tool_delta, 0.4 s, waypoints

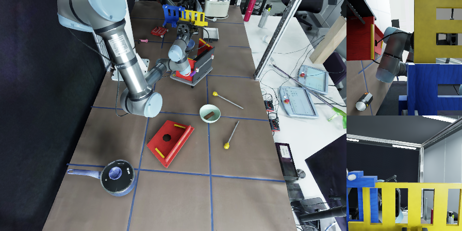R 124 628 1142, 35 -6 93, 93 -4 -35, 22. L 29 654 1237, -34 18 -92, -10 -98 -16, 9. Camera 1024, 1 82 57, 100 -1 0

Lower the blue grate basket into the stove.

R500477500500500500478 L500500500500500500491
